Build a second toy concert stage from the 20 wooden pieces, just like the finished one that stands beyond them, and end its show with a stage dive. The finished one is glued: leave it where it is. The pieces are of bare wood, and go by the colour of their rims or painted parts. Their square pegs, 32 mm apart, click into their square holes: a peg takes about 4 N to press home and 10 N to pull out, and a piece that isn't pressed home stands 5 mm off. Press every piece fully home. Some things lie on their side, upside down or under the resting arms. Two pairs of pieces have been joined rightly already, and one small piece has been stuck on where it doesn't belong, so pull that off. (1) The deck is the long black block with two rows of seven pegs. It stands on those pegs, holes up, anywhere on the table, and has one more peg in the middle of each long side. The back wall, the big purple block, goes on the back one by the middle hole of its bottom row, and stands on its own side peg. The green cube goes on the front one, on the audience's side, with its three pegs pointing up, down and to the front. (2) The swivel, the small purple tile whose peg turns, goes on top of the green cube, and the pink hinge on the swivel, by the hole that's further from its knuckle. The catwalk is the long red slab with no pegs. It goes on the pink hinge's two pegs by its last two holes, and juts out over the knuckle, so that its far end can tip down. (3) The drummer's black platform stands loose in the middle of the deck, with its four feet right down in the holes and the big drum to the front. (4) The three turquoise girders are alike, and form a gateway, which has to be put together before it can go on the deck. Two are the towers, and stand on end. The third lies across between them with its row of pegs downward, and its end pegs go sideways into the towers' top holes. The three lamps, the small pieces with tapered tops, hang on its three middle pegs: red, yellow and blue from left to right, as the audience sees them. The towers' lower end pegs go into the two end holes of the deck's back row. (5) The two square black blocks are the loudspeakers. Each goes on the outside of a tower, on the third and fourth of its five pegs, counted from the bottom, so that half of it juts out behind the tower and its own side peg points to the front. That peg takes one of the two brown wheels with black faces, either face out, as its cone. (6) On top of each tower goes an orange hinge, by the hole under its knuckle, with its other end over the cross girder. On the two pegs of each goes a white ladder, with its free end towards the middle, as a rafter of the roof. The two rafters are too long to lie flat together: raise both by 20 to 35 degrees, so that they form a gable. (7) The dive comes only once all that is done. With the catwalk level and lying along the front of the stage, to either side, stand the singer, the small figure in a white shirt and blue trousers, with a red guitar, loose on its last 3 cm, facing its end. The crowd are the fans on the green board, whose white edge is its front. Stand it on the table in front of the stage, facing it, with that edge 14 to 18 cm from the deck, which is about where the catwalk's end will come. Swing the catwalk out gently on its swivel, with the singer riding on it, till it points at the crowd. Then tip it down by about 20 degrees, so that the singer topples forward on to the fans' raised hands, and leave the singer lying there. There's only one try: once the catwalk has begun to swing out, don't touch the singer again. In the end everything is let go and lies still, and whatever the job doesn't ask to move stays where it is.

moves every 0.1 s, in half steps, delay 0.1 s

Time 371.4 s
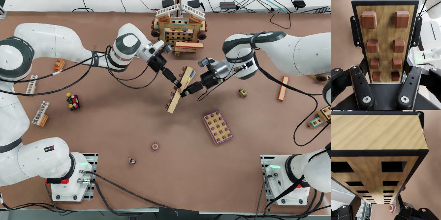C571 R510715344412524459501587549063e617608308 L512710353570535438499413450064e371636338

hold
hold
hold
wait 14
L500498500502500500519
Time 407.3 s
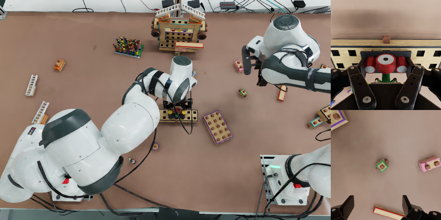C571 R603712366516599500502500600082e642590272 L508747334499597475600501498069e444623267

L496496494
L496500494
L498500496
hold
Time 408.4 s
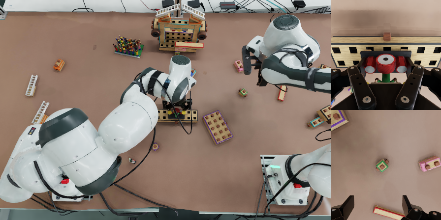C571 R603712366516599500502500600082e642590272 L508746333500597474600500498069e443622267

L504516500
L502516500
L502516502
L502516504
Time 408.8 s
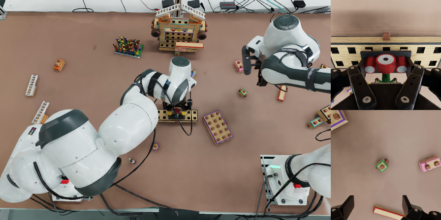C571 R603712366516599500502500600082e642590272 L508747332500597475600499498069e444622267

L502518504
L502518504
L502518504
L504516504
L504516504
L504514504
L504510504
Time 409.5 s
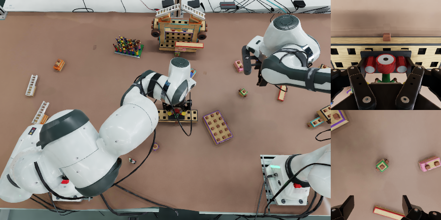C571 R603712366516599500502500600082e642590272 L508748332500597476600499498069e444622266

L502508504
L502504504
L504500506
L504496504
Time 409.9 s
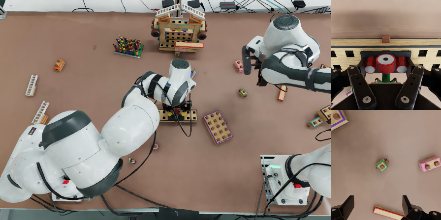C571 R603712366516599500502500600082e642590272 L508749332500597476600500498069e445623266

L504496504
L504496502
L502496502
hold
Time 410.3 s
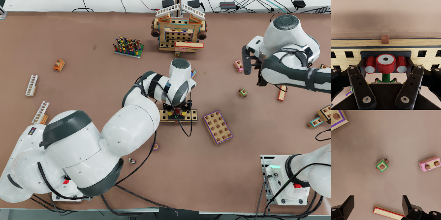C571 R603712366516599500502500600082e642590272 L508749333500597476600500498069e445623267

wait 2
L500500498
L498504498
L498506498
L498508498
L500508498
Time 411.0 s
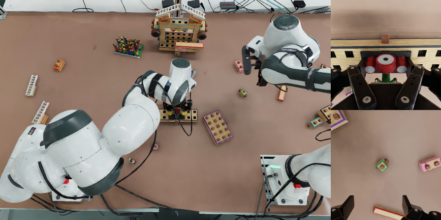C571 R603712366516599500502500600082e642590272 L508749333500597476600500498069e445623267

L500506498
L500506498
L500506498
L500506498
L500506498
L500506498
L500506498
L500506500
L500506500
L500506498
L500506498
L500504498
L500502500502500500519
L500498500502500500519
L500498500502500500519
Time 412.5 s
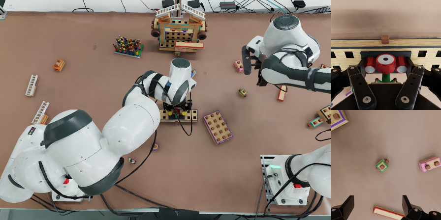C571 R603712366516599500502500600082e642590272 L508750333500597476600500498071e445624267

L500496502502500500513
L500492506
L502486508
L504484506
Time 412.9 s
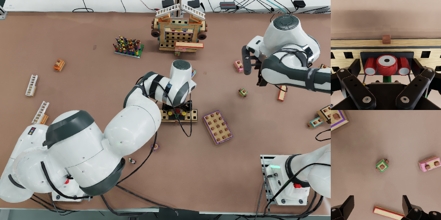C571 R603712366516599500502500600082e642590272 L508751332498597476600501498087e446624267

L504484506
L502484506
L500486504
L498488500
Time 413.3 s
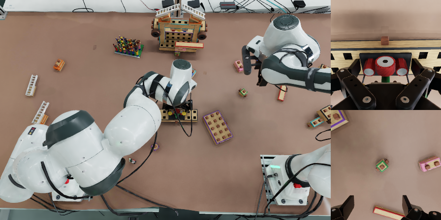C571 R603712366516599500502500600082e642590272 L508751333499597477600501498087e446624267

L498490496
L498492492
L496494492
L494498494
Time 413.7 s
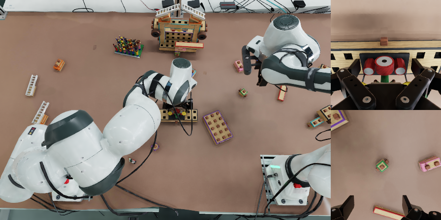C571 R603712366516599500502500600082e642590272 L509749334500597477600500498087e445624267

L492500494
L492502496
L492502496
L494500498
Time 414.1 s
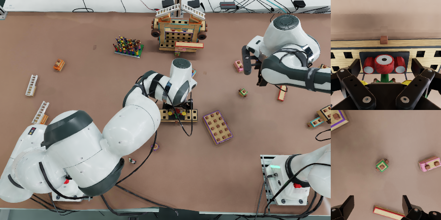C571 R603712366516599500502500600082e642590272 L509749333500597477600500498087e445624267

hold
hold
hold
hold
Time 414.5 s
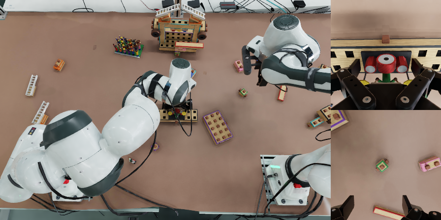C571 R603712366516599500502500600082e642590272 L508749333500597476600500498087e445623267

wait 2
R492504510494510496473 L500470508
R482508520488520492473 L500440516
R474520530480538484474 L492394522
R466530540474552474490 L482360524
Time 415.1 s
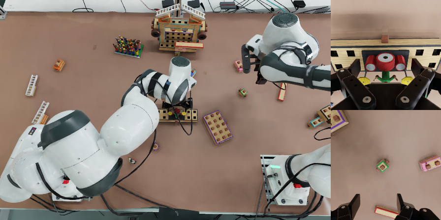C571 R602712367517599496506503600060e639591275 L508745334501597477600499498087e443621266

R468548536472562464500 L470336524
R470560532470566458500 L464326520
R476570524472568452500 L450328522e422428497
R484570520474568448500 L440336522502498502500e418434497
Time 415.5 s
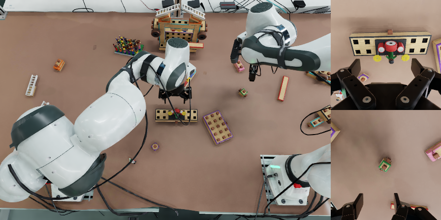C571 R599717370527593476536514592056e626596291 L504722338501597477600499498087e434612266

R488570516478564444500 L410368535
R492568516480562442500 L386402543506500504500
R494580516484552448500 L362446549
R496592518488544452500 L348474551502500502500
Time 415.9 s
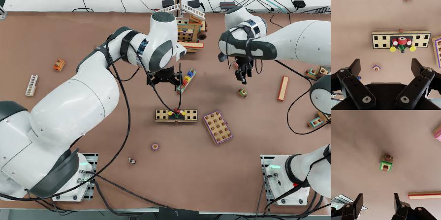C571 R597729370539580454565511575056e610611308 L490702345500598479600499498087e422602266

R500598518494530468500 L346492555
R502596516498520478500 L348498559504504498500e414464519
R510570504500512488500 L353500563506506498500e434474507
R514548496502510492500 L355498567508506498500
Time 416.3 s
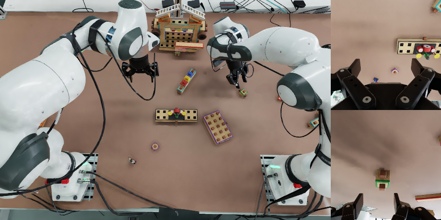C571 R597745371544571445575504566056e602626319 L465700354500598478600500501087e409596269

R510520496504508496500 L355496573510506500500
R504500498506508496500 L353492577512506502500
R502492498506508498500 L349490581514506504500
R502490498506508498500 L347486585516506506500
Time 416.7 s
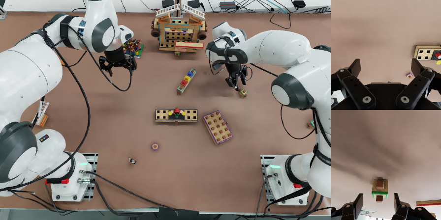C571 R598751370545570444576504565056e601630322 L442701362503598478600497501087e402594270

R502490498506508498500 L343484587516506506500
R502490498506506496500 L341484587514506506500e470494524
R504490496504506498500 L339484589514506506500e458494536
R504490496 L341484589512504504500
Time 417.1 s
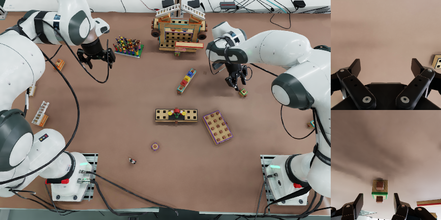C571 R598751371544570444577502564056e601630322 L417701372502598482600498500087e399593273

R504490496 L345486591510504502500
R504492494 L345484593510504502500
R502496492 L347478599510506500500
R500500494 L347472603512506500500
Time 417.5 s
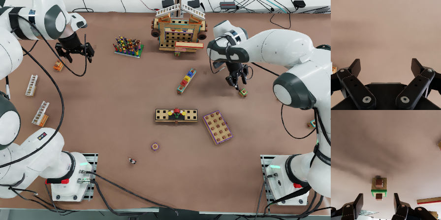C571 R598749371544571444578501563056e602629321 L390703382500599485600500500087e388592280

R500502496 L345470607512504498500
R498504498 L343470607512504498500
L339468609510504498500
L337468611510504500500
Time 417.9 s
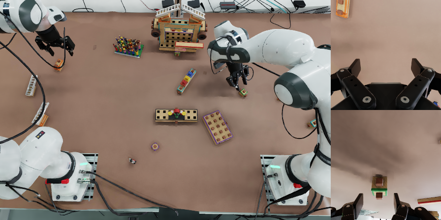C571 R599749370543571444578502563056e602629321 L366704392500599487600500499087e374594288

L339472609510504500500e387542563
L341474605510502500500e395548563
L365496589508502500500
L391512577508502502500
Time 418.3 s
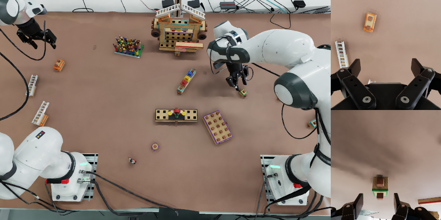C571 R598749370543571444578502563056e602629321 L346706402501599490600499499087e360599296

L426522561506504504500
L448524554508504504500
L464502548510502506500
L468478544510502508500
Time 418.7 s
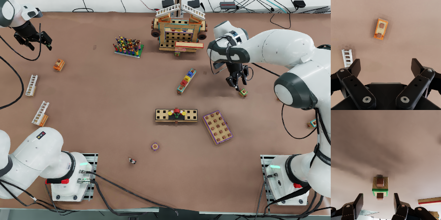C571 R598749370543571444578502563056e602629321 L338716406504599488600496499087e350605302

L468458540510500508500
L468446540510500510500
L466446538510500510500
L468448534510500510500
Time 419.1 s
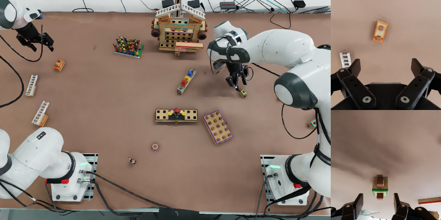C571 R598749370543571444578502563056e602629321 L338718407504599489600496498087e349606303

L474456526508498508500
L484470514504498504500
L494482502
L500494494
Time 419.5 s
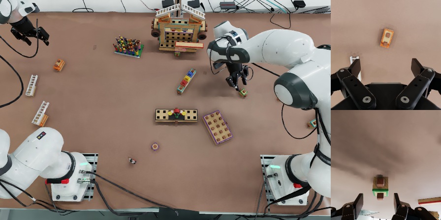C571 R598749370544571444578502563056e602629321 L334713412501600493600499498087e349606303

L502500492
L502502492
L500502494
L500502494
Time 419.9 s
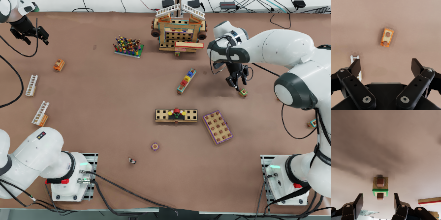C571 R598749370543571444578502563056e602629321 L334712411500600493600499498087e349606303

L500502496
L500502496
L502504496
L502504496
